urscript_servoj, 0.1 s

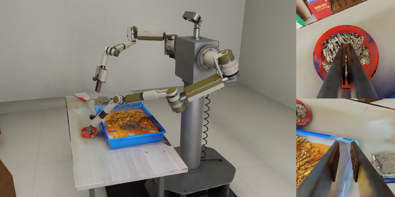R joints -2 48 -92 -103 -77 -137, 604 -334 223, 28 3 -96, 15 -99 1, 18. L joints 27 107 -30 -49 34 -30, 715 -82 42, 56 -36 -75, -55 -84 0, 1. Camera 940 1678 890, -32 -88 -34, -94 34 0
servoj([-0.0325, 0.8344, -1.6123, -1.7979, -1.3462, -2.3863]) # right
rq_move(202) # right
servoj([0.4655, 1.8637, -0.5253, -0.8574, 0.5881, -0.5285]) # left
rq_move(251) # left

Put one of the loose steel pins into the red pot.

rq_move(199) # right
servoj([0.4690, 1.8715, -0.5116, -0.8575, 0.5815, -0.5240]) # left
rq_move(255) # left
